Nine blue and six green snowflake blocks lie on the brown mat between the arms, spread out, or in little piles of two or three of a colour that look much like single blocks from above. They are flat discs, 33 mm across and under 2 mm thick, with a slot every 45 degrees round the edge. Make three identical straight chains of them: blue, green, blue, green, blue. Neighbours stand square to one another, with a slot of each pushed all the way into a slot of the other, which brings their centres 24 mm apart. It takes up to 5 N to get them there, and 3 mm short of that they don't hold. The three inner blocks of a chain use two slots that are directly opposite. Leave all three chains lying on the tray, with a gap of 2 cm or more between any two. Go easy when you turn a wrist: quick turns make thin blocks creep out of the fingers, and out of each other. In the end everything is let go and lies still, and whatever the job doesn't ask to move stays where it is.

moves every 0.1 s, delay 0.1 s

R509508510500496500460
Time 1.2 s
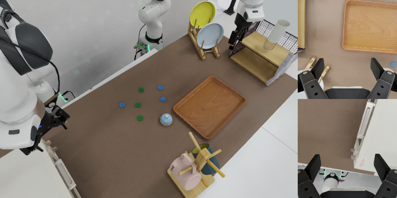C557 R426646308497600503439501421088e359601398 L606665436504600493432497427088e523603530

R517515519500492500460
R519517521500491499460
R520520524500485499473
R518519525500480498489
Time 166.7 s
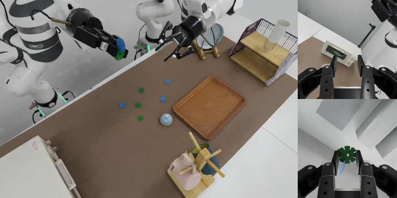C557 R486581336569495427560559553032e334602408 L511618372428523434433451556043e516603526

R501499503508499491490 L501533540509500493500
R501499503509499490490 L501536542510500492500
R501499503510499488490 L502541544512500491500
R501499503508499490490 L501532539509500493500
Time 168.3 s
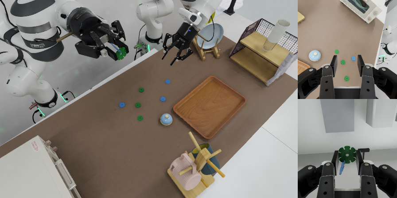C557 R486581336569496427572492569032e334602408 L520656401445569452417458536043e511600542

R500498502513498484490 L500534537508498491500
R500498502514498483490 L500536540508498490500
R500498502516498481490 L502542543510498488500
R500498502513498484490 L500534538508499491500
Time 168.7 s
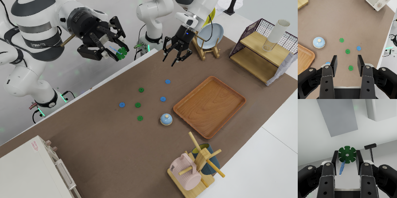C557 R486581336569497427569470566032e334602407 L522665408452577458413463531043e509600545

R500497502513498484490 L500535539508499490500
R499497502514497483490 L502537540508498489500
R499497501516497480490 L504542543510498488500
R499497501512498484490 L501534538507498491500
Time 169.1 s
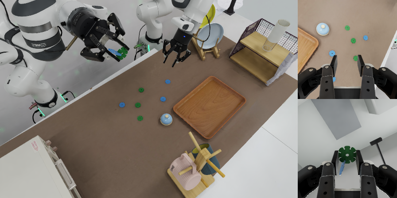C557 R486581336569497427562450561032e334602407 L524674415460585465409468527043e507600548

R499497502513498484490 L501535538507498490500
R499496503514498483490 L503538540508498489500
R499496503516497480490 L504543543510498487500
R499496502512498484490 L502535537508499490500
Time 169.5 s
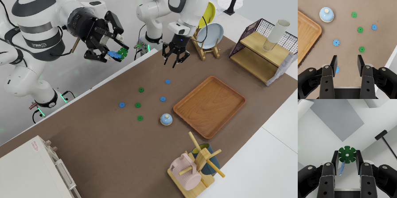C557 R486581336569497428552432552032e334602406 L526683422468591472406474523043e505601550

R498497502513498484490 L502537536508499490500
R498496502514498482490 L503540536508498489500
R498496502516498480490 L505546538509498487500
R498496502512498484490 L503538534507498489500
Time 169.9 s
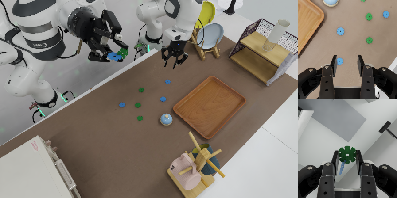C557 R486581336569497428540418541032e334602406 L527693428477595480404481520043e503601550

R498496502512498484490 L502540533507499489500
R498496502514497482490 L504542532508498488500
R498496502516497480490 L505548533509498487500
R498496502512498484490 L504540528508499490500
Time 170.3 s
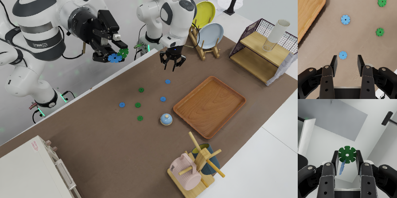C557 R486581336569497428525407528032e334602406 L528703433487598487402490517043e502601549

R497496503512498484490 L503543525508499490500
R497496503514498482490 L504548521509499489500
R497496503516498480490 L505554520509498488500
R497496502512498484490 L503547517508499491500
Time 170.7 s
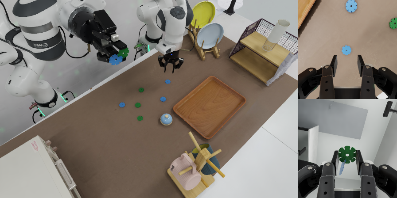C557 R486581336569497428510401514032e334602405 L529713438498600494401499515043e501601547

R497496502513498483490 L502544515506500495500
R497496502514497482490 L503539513504500498500
R497496503514497482490 L503536513
R496496503512498484490 L503533514
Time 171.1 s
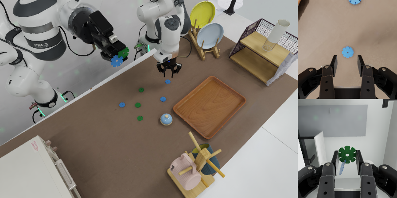C557 R487582335569497428494400499032e333602405 L529724438503600498401503514043e503601540

R496496503512498484490 L502529514
R496496503512498484490 L501525514
R496496503512498484490 L501522514
R496496503511498485490 L501520514
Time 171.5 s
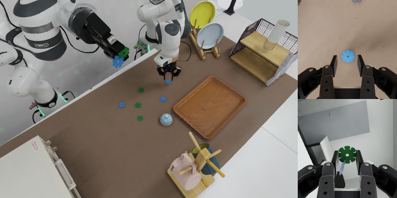C557 R487582335569497428480403486032e333602404 L529730438503600499401503514043e506601536

R496496503510498486490 L501519514
R495496503515497481490 L501519514
R495495503521497475490 L501519514
R495495503521497475490 L501516514
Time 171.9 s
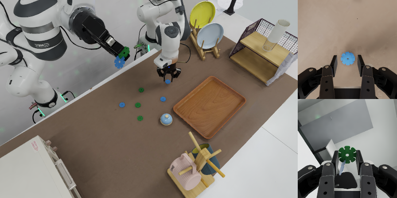C557 R487582335569496428467410472032e333602404 L529733438503600499401503514043e507601534

R495495503518497478490 L501513514
R494496503512498485490 L501511514
R494496503506498490490 L501509514
R494496503503499494490 L501507513
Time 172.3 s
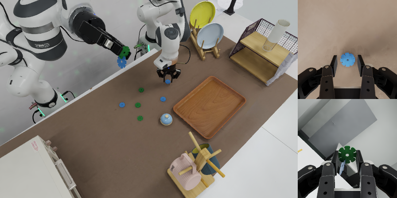C557 R487582335570496428452424457032e333602403 L529735439503600499401503514043e508601533

R494496503501499496490 L501504509
R494497503500499497490 L501501505
R494497503500499497490 L501498502
R494497503500499497490 L501497501
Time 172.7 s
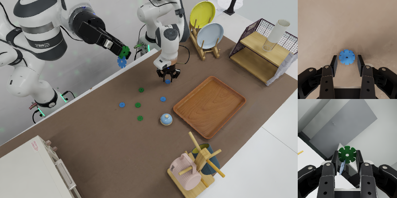C557 R487581335569496428450426456032e333602403 L529737442503600501401503515043e508601533

R495498503 L501497500
R496501502 L501497500
R497503502 L501497501
R498505501 L501497501
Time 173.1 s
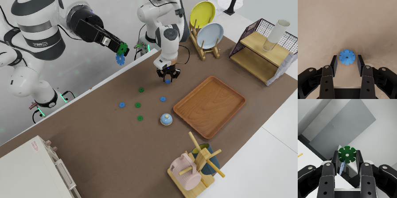C557 R486580336570494429448427456032e332602402 L529737442504600500401503515043e508601533

R499504501 L500498501
R499503500 L500499502
hold
hold
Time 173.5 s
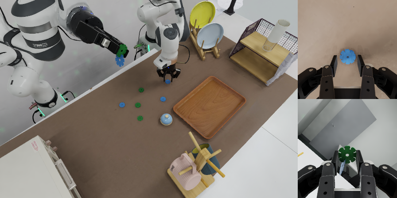C557 R486581336570494429449427455032e331602402 L530737441504600500401504515043e507601533

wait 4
L499500499
L499501499
L499503499
L499504499
L499505499
L499506499
L499507499
L499507498
L499507497
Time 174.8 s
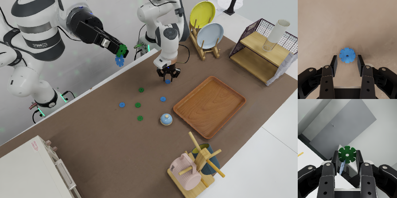C557 R486581336570494429449427455032e331603402 L530737442504600501401504514043e507601534

L499507496
L499507496
L499508496
L499508495
L499507495
L499507495
L499507495
L499507495
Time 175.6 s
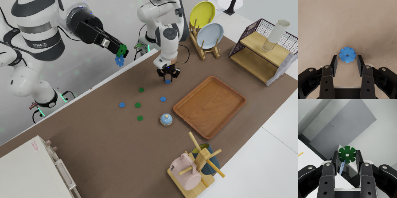C557 R486581336570494429449427456032e331603402 L530738443505600500401504514043e507601533

L499506496
L499505497
L500502497
L500500498
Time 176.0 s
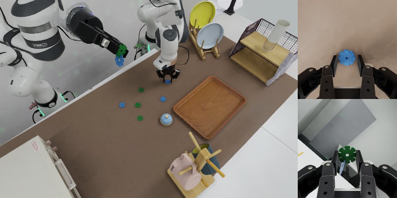C557 R485581336570494429448427456032e331602402 L529739442504600500401504515043e508602532

L500500498
L500500498
hold
hold
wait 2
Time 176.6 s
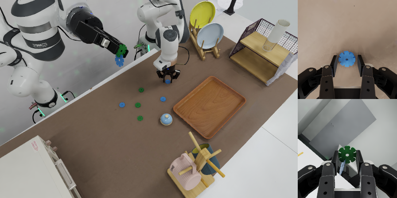C557 R485581336570494429448427456032e331602402 L529739441504600500401504515043e508602531

hold
L500501501500500500495
L499501501500500500495
L498501502500500500490
L498500503500500500495
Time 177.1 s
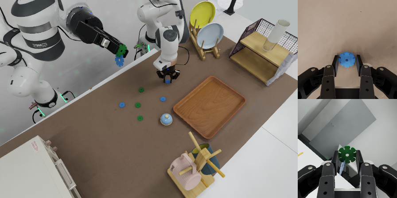C557 R485581336570494429448427456032e331602402 L529739441504600500401504515038e508602531

L498500503500500500495
L499501504
L499501504
L499501504
L499501504
L499501504
L499501504
L499501504
L499501504
L499501504
L499501504
L499501504
L499501504
L499501504
L499501504
L499494504500500500494
L499487504500500500494
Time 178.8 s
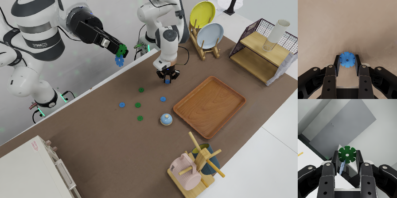C557 R485581336570494429448427456032e331602402 L529739441504600500401504515033e508602531

L499484506500500500495
L500481508
L501481513500500502490
L503482518499500503490
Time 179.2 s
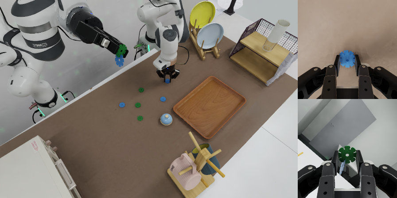C557 R485581336570494429448427456032e331602402 L529739443504600501401504514032e508601533

L504484521499501503490
L504487521498501503490
L501487517498501503490
L499489512497501502490
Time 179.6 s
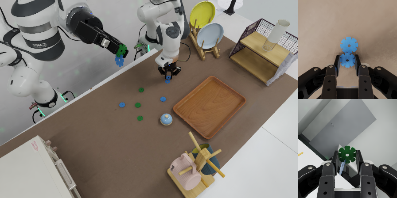C557 R485581336570494429448427456032e331602402 L531739449502600503401501513032e506601536

L498491508497502502490
L498491504497502501490
L498492501497502501490
L497494499497501501490
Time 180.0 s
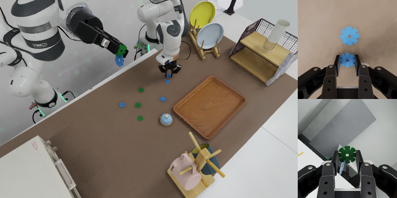C557 R485581336570494429448427456032e331602402 L532739453501600503401501513032e504601539

L497496498497502501490
L497497498497501502490
L497498498497501502490
L497498498497501502490
L497499498497502502490
L497500498497502502490
L497500498497502502490
L497501498497501502490
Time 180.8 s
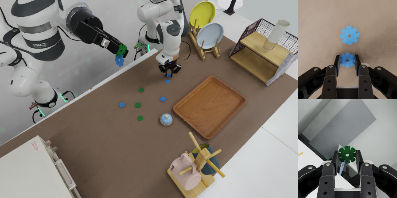C557 R485581336570494429448427456032e331602402 L532739453502600503401501514032e504601539

L497501498498501502514
L497501498498501502511
L497501498498501502511
L497500497498501502500
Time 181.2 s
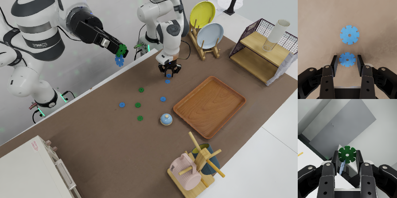C557 R485581336570494429448427456032e331602402 L532739453502600502401501514042e504601539

L497499497
L497499497
L497499497
L497499497
L497499497
L497499497
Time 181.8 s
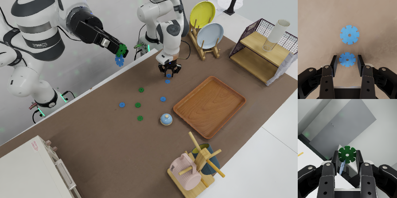C557 R485581336570494429448427456032e331602402 L532739453501600502401501514043e504601539

L497499497
L497499498
L497499498
L497499498
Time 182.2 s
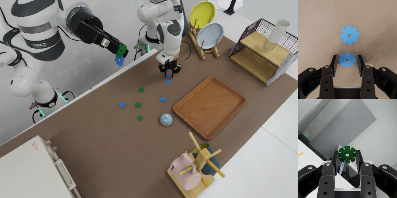C557 R485581336570494429448427456032e331602402 L532739453500600502401500514043e504601540

L497499498
L497499498
L497499498
L497499498499501500495
L497499498499501500495
L497499498499501500490
L498499499499500500495
L499500499499500500495
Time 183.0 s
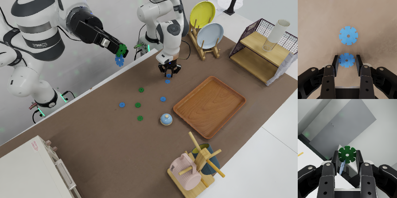C557 R485581336570494429448427456032e331602402 L531739453500600501401500515035e504601540

hold
hold
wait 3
L500494500500500500468
L500488500500500500468
